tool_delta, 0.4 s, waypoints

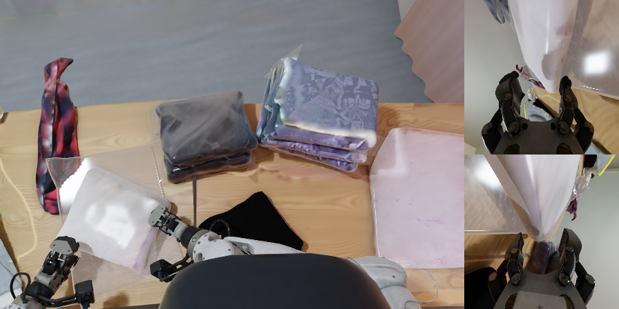R -184 986 127, -71 55 44, -46 -84 30, 75. L -413 984 51, 29 49 82, -16 87 -46, 74. Camera 1051, 0 95 30, 100 0 0

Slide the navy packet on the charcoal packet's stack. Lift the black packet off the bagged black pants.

R429569432498505495503 L507431460498498500504
